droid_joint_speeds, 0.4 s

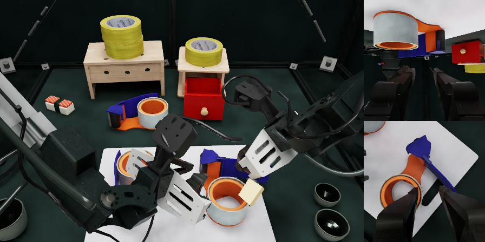R joints 36 1 22 -34 69 98, -128 -123 107, 42 37 -83, 68 -73 1, 32. L joints -38 29 1 68 73 -113, -159 -23 109, 64 -62 -44, 71 71 3, 29. Camera -502 23 510, 77 -5 -63, -5 -100 2

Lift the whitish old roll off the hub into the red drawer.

[-0.02, 0.03, 0.04, -0.02, -0.17, -0.10, 0.42, -0.07, 0.36, -0.46, -0.07, 0.25, 0.01, 0.46]
